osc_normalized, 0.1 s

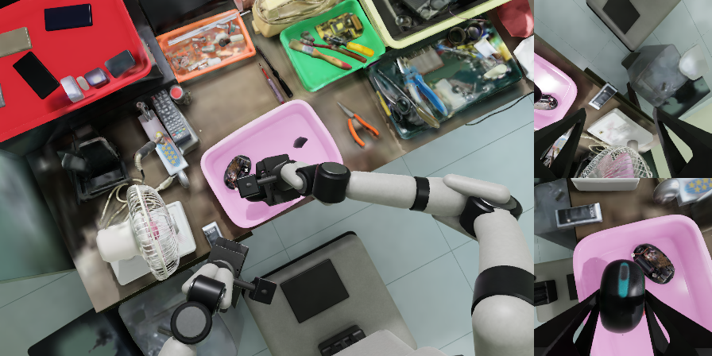R 428 17 69, 10 48 -87, 98 -18 2, 55. L 296 174 143, -3 -1 -100, -69 73 2, 89. Camera 320 58 1102, 12 -6 -99, -46 -89 0

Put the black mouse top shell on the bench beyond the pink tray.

[0.002, 0.001, 0.010, 0.000, 0.000, 0.000, 0.15, 0.000, 0.000, 0.000, 0.000, 0.000, 0.000, -1.00]
